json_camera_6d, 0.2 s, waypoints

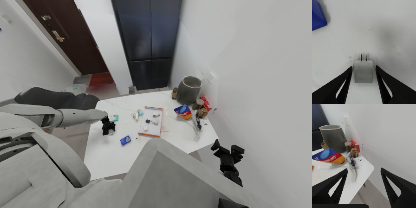R 435 258 555, 48 -45 75, 86 42 -30, 89. L -452 278 888, 7 82 57, -98 18 -14, 59. Base. Head 31 55. Camera 909, 2 -58 -81
{"right": {"position": [0.435, 0.258, 0.555], "rotation": [0.177, -0.789, -0.589, 0.859, 0.416, -0.298], "gripper": 0.089}, "left": {"position": [-0.452, 0.278, 0.888], "rotation": [0.212, 0.549, -0.809, -0.975, 0.175, -0.136], "gripper": 0.059}, "base": [0.000, 0.000, 0.000], "head": [0.546, 0.952]}

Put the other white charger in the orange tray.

{"right": {"position": [0.435, 0.258, 0.555], "rotation": [0.178, -0.789, -0.587, 0.859, 0.416, -0.298], "gripper": 0.089}, "left": {"position": [-0.452, 0.277, 0.889], "rotation": [0.211, 0.546, -0.811, -0.975, 0.180, -0.132], "gripper": 0.047}, "base": [0.000, 0.000, 0.000], "head": [0.546, 0.953]}
